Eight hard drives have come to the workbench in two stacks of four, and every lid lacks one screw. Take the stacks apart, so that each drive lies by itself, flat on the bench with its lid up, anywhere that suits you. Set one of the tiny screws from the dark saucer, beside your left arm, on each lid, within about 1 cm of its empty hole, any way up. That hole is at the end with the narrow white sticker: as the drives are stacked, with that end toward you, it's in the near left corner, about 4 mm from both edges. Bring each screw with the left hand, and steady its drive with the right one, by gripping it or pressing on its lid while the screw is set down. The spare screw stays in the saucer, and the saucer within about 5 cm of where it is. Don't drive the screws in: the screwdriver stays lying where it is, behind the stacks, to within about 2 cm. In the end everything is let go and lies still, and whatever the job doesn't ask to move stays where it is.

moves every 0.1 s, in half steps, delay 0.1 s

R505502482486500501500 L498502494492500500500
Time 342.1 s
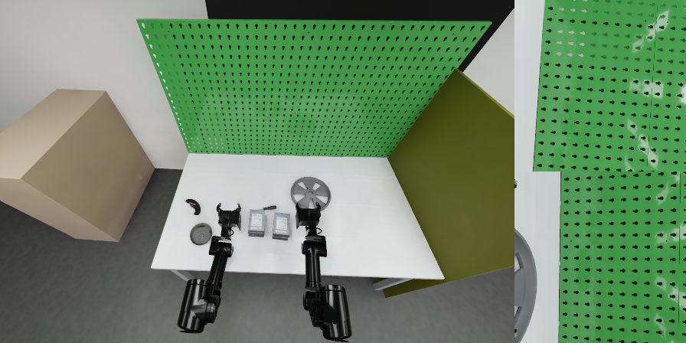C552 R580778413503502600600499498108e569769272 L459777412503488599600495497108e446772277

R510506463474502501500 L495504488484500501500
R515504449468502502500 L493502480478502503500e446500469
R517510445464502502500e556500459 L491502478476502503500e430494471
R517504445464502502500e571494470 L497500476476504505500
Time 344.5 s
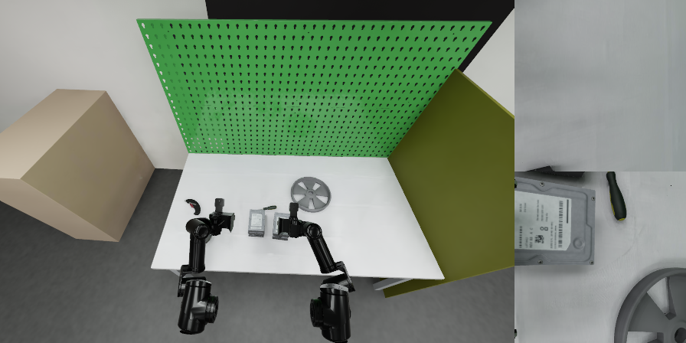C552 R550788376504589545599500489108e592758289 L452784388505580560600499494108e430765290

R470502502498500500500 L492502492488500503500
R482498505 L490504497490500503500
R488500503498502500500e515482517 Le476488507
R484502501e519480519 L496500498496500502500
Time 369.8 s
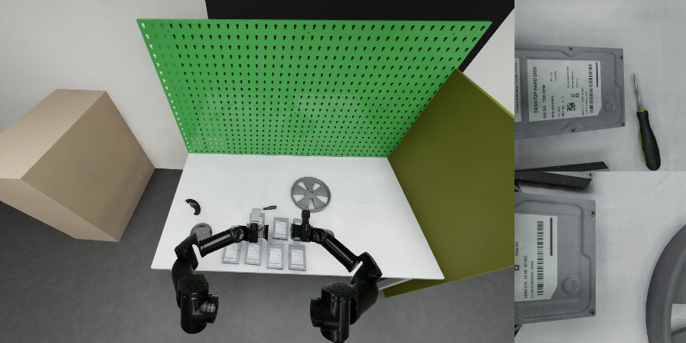C552 R574819378505591541599500488099e617739292 L500804375504591542600500493107e422745314

R500506508 L500502508
R500508508 L501502510
R496508506 L501502512
R496508506 L501502512
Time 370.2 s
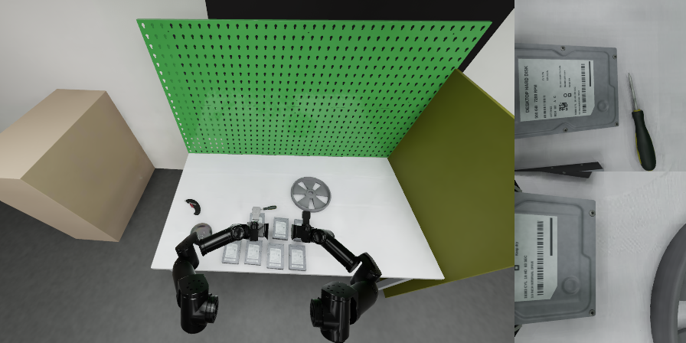C552 R574821378506591541599499488099e616739292 L501804377503591542600500492107e423745315

R496506506 L500502508
R496500506 L498502504e498490508
R496496508 Le496490506
R496494508 L494504500
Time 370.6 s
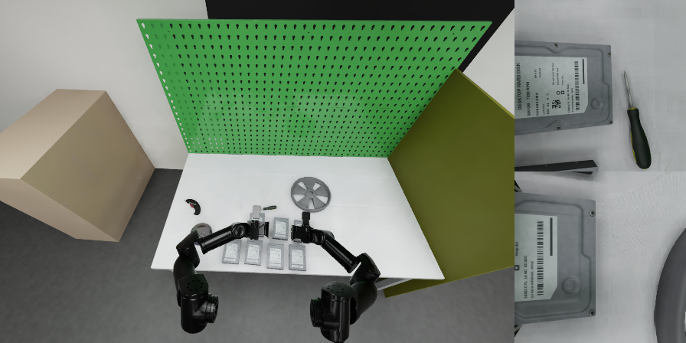C552 R574823378506591541599499488099e616740292 L501803379504591542600499492107e424744316

R496494508 L496506498
R496492508 L496506496
R496492508 L496504496
R498494506 L498504498
R498494506
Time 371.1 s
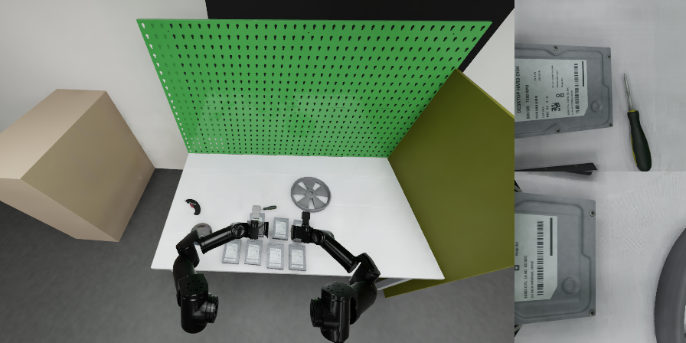C552 R574823378506591542599500488099e616740292 L501804379503591542600500492107e424743316

R500496504
R500496502
hold
hold
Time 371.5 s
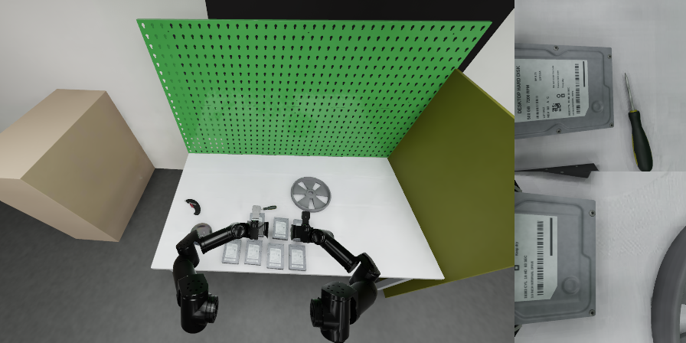C552 R574822378505591542599500488099e616740292 L500804379503591542600500492107e424743317

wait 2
R502506500 L503506520500496500500
R502510500498498500490 L506514540500494500500
R500512498 L506522544502492500500
R496512498 L504528540502494502500
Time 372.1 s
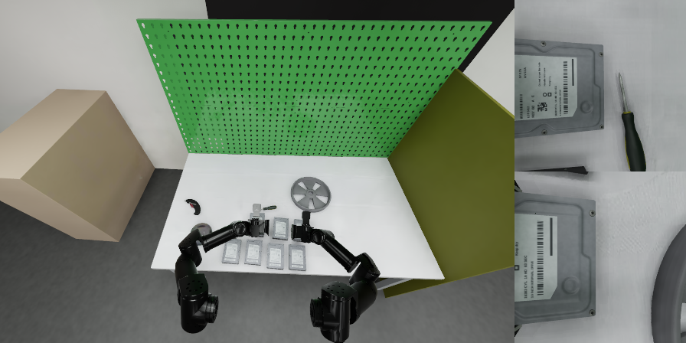C552 R575823379505591542599500488099e615740292 L501807385502591542600499496107e427743318

R496510498500500502514 L501538524
R498506498500500500510 L499540514
R498506496500500500508 L498540508
R498506494 L498538504
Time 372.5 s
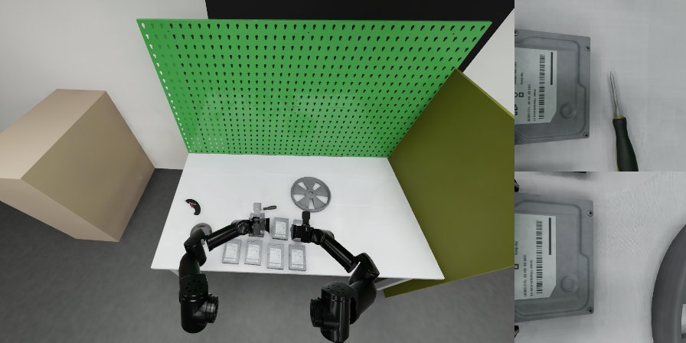C552 R574823379505590543599500488108e615740292 L502814389502591542600500497107e432744319

R496502494 L498522502500498500462
R498496494 L498510500500498500462
R498472494 L500502500500500500469
R502452496 L500502500500500500472
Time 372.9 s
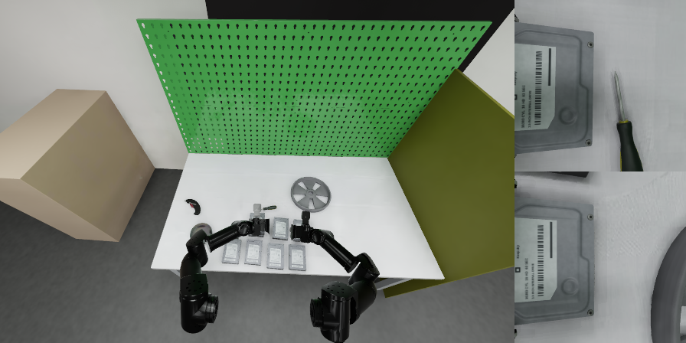C552 R573821379505591542599500488108e616739292 L502817389501591542600500497099e433745319

R504438500 L500498500500500500471
R506436500 L500496500500500500471
R508442496504486502500 L496480500
R510448492508474504500 L492466500
